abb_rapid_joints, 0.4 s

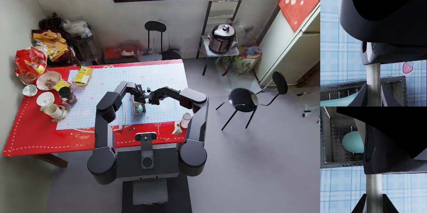R joints -76 19 100 -63 -53 35 26, 541 -14 96, 18 50 -84, 98 0 21, 16. L joints 72 -8 -87 28 76 -69 -54, 543 28 101, -19 -43 -88, -98 0 21, 14. Camera -181 -47 1259, 50 -3 -87, -8 -100 -1
T_ROB_R: MoveAbsJ [-75.8,19.2,99.9,-63.0,-53.4,35.4,25.7], vmax, fine, tool0;
T_ROB_R: g_MoveTo 15.5;
T_ROB_L: MoveAbsJ [72.4,-8.0,-87.0,28.0,75.8,-69.3,-54.1], vmax, fine, tool0;
T_ROB_L: g_MoveTo 13.8;

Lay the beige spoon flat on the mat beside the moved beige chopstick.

T_ROB_R: g_MoveTo 11.2;
T_ROB_L: MoveAbsJ [72.4,-8.3,-86.9,28.2,75.7,-69.5,-54.1], vmax, fine, tool0;
T_ROB_L: g_MoveTo 28.2;
